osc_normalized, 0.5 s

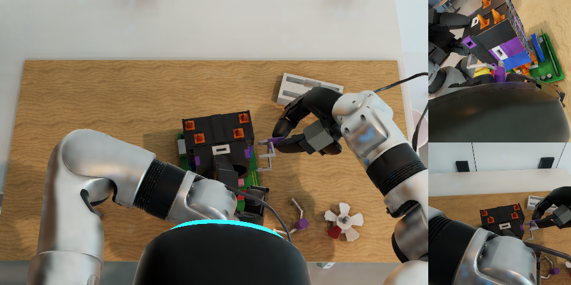R 318 -67 101, -44 78 -44, 84 18 -52, 14, tips -30 75 133, -27 95 125, -56 40 57. L 268 13 144, 100 -2 -2, -2 -1 -100, 2, tips -2 79 127, 2 87 129, 43 42 57. Camera 0 0 859, 38 4 -92, 9 -100 -1

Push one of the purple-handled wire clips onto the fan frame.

[0.002, 0.009, 0.004, 0.000, 0.000, 0.000, 1.00, 0.000, 0.000, 0.000, 0.000, 0.000, 0.000, 0.000, 0.000, 0.000, 0.000, 0.000, 0.000, 0.000, 0.000, 0.000, 1.00, 0.000, 0.000, 0.000, 0.000, 0.000, 0.000, 0.000, 0.000, 0.000]
